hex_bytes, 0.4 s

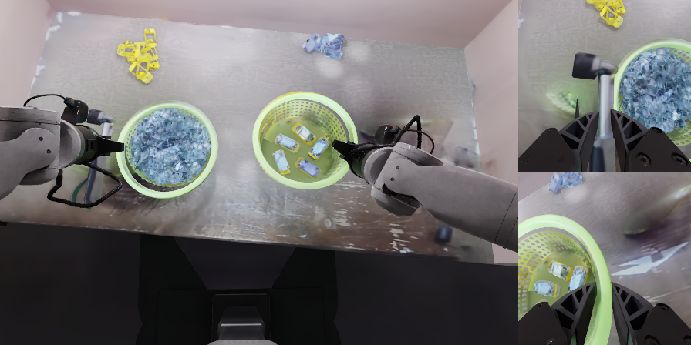R 238 770 262, -6 88 47, 89 26 -36, 15. L -298 738 266, 1 94 34, 100 0 -4, 21. Camera 869, 4 96 27, 100 -4 0

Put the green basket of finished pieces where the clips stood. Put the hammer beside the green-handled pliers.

7AB89B7A9800800800FFF7E76FF873800800800FFF
